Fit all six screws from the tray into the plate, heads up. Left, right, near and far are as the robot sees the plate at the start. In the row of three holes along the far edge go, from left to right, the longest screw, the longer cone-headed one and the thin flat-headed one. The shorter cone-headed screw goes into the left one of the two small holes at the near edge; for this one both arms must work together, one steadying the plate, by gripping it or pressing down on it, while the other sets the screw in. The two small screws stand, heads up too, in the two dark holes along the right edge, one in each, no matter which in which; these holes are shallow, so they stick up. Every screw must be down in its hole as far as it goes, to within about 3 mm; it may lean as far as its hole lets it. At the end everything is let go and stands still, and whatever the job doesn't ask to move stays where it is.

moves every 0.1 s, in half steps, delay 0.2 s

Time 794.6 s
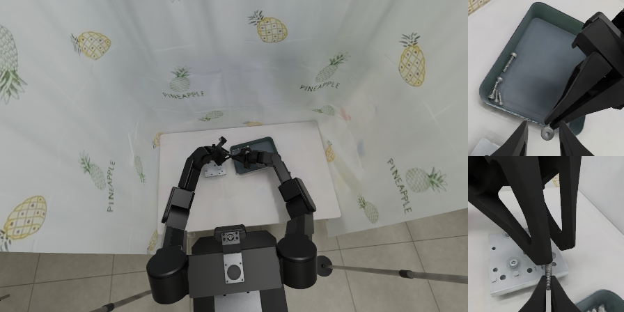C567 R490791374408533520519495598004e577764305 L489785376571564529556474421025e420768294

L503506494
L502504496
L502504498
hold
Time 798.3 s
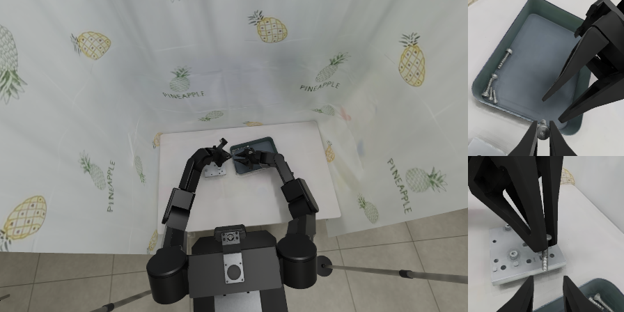C567 R495792374407532520519495598023e580764304 L489787374571565528555473421009e420769293

R519512494
R519512494
R519514494
R521514496
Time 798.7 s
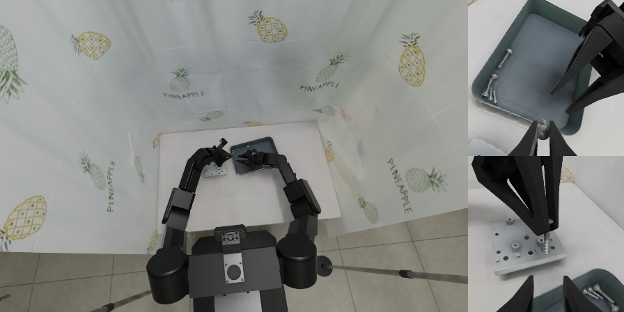C567 R498793373407532520519495598023e582763303 L489787374571565528555473421009e420769293

R519514496
R512512497
R508508497
R506506497
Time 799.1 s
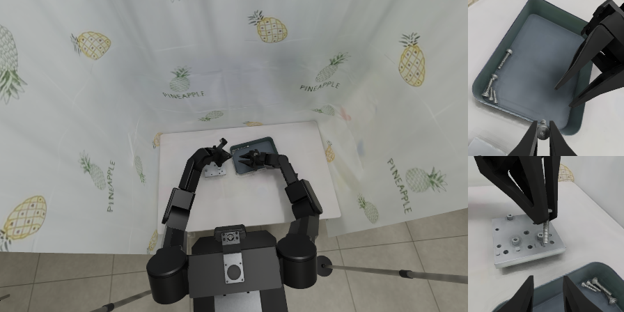C567 R500794373407532520519494598023e583763303 L489787374571565528555473421009e420769293

R506506497
R504506496
R504506496
R502504498
hold
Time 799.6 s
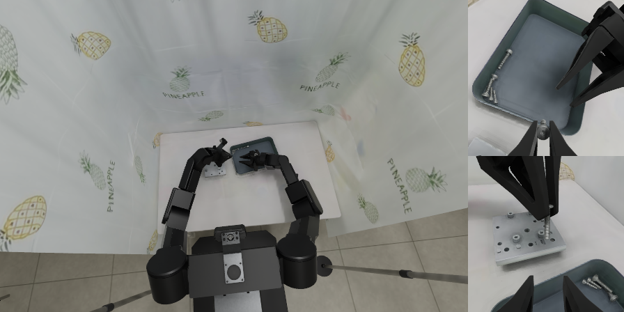C567 R501794372407532520519495598023e584763302 L489787374571565528555473421009e420769293

hold
hold
R496510498512496483500 L479514512496482516500
R490520495522492466500 L459528524493462531500
R479508490528486465500 L459526522496460534500
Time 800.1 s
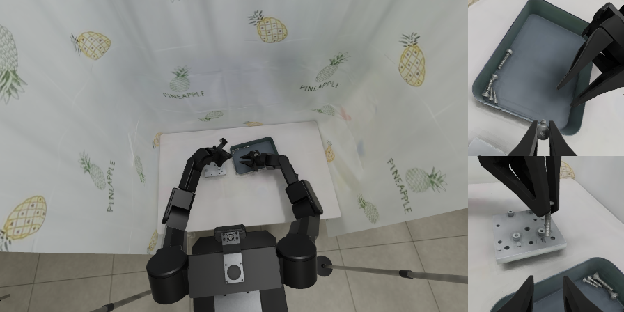C567 R501796373409535520519493598023e584763302 L488788375568567529558474423009e420769293

R471504489530484465500 L468528517494462534500
R473502493530486465500 L469542511490460535500
R474498495530486465500 L469544511490460535500
R473500493530486465500 L488552497494480519500
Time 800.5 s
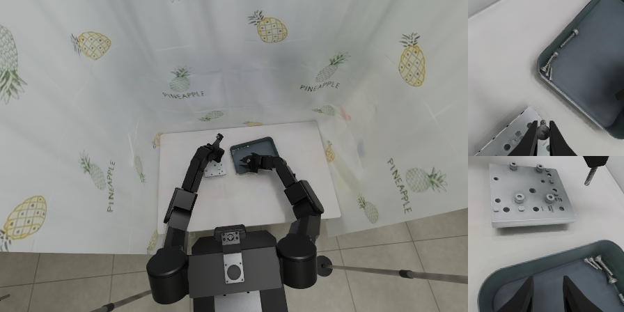C567 R501804371421557522508473596023e584762303 L476792383536582543585490448009e422769294

R471502493530484465500 L507562487496498504500
R471492493516488482500 L498556484494498501500
R474482497506494499500 L494546479492498503500
R480482500504496504500 L498528484
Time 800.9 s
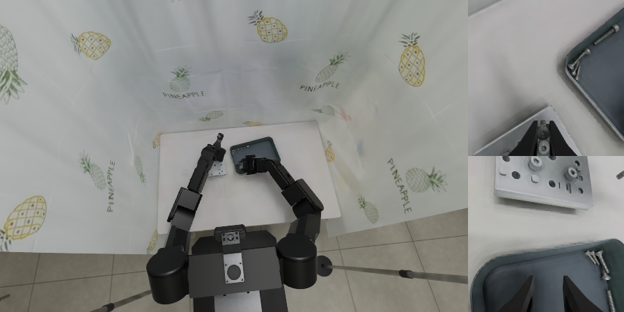C567 R500808370436571529493457590023e583761305 L474796385522585547591499459009e426770295

R480484498 L499520488
R482486498 L499520490
R484486500 L499520490
R486488501 L499518490
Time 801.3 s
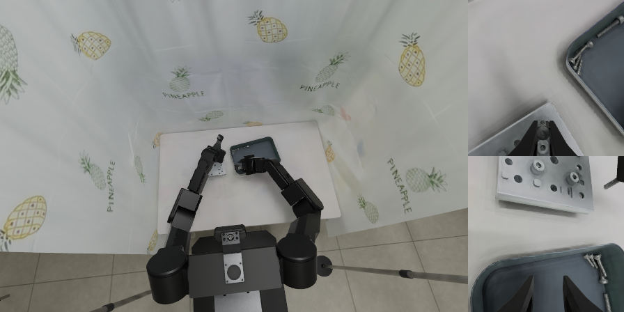C567 R499807370437572529490455589023e583761305 L474799384521587545592498460009e426770294

R490492501 L499514492
R494498499 L498508496
hold
hold
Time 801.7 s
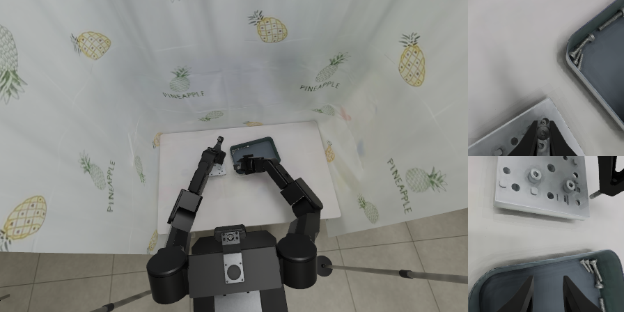C567 R497806370436571529489454588023e583760306 L474801383521587544592499460009e426771293

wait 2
L500502498
L500504496
L500508496
L500512496
L500514498
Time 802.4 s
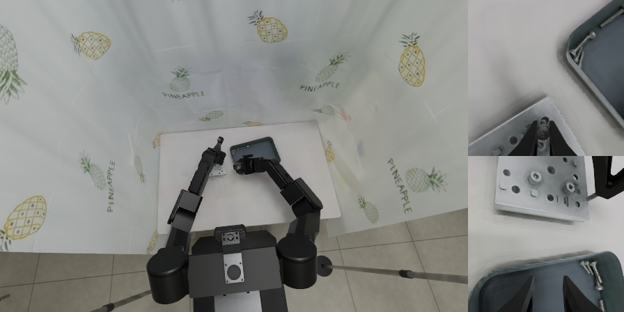C567 R497806370436571529489454588023e582760306 L474802382520588544592499460009e426771293

L498516498
L498512498
L498504498
hold
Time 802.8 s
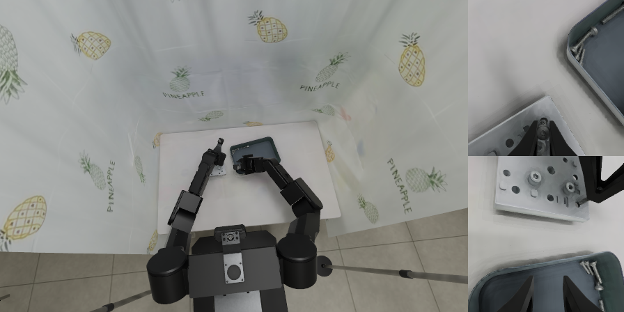C567 R497806370436571529489454588023e582760306 L474805382520587544592499460009e426772292

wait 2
L500504502
L500510502
L500512500
L500508498
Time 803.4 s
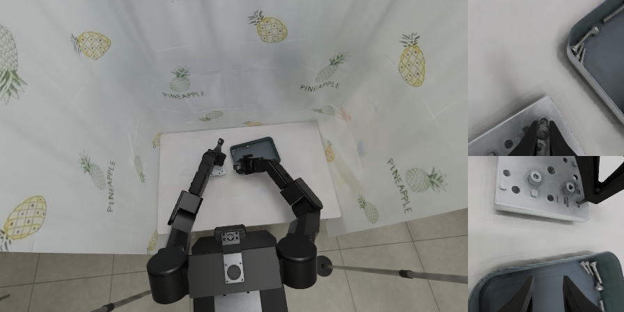C567 R497806370436571529489454588023e582760306 L474806382520587545592499460009e426772292

hold
hold
hold
L502510500
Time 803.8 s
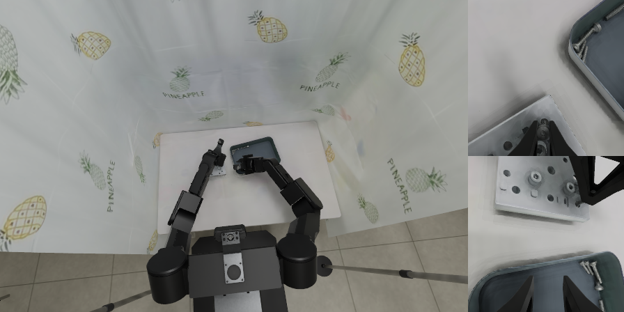C567 R497806370436571529489454588023e582760306 L474807382520587544592499460009e426772291

L502520498
L502518496
L502510496
R536486506500502498494 L504500500500500500514
R573474512500502496494 L504498500500500498511
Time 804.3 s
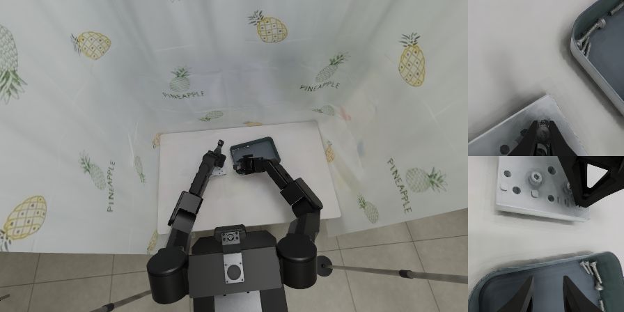C567 R497806370436571529489454588023e583760306 L474809381520587544592499460009e426773291

R582478543504506478492 L503472508500500498507
R573488574506514460500 L501448514
R521486587507514454500 L485432488517488496506
R499498586505514448500 L470418465533474491506
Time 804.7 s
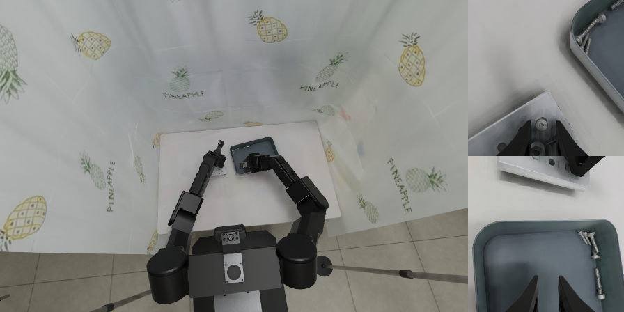C567 R509803374445578531486455588015e586756308 L474810380519589542592499460019e426774290

R495508584504514444500 L459430431537472492500
R505508585502514444500 L444456418531470493500
R511520551500510466500 L443444426533470493500
R510534515497506490500 L449426430537470492500
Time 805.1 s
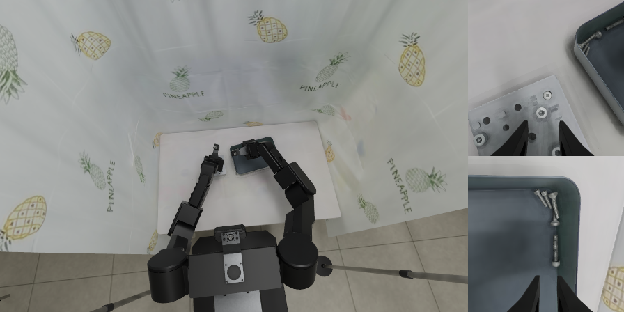C567 R509801392481590540478456587014e572748321 L469799372513580559597501477025e426780278

R525576495494504495500 L470448457523484494500
R525604491494504495500 L486476482508496497500
R520584502495504493500 L485486505
R503552510494502495500 L485488506
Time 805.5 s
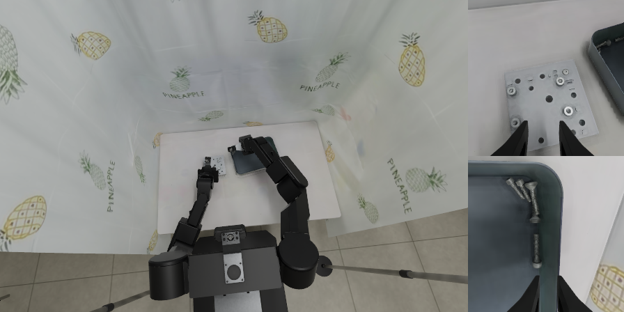C567 R508806399489590542476456587014e563744326 L463792360506568573600499492025e425787262

R501520512 L485490506
R509500511 L485490506
R514502503 L487490505
R516508500 L491488505
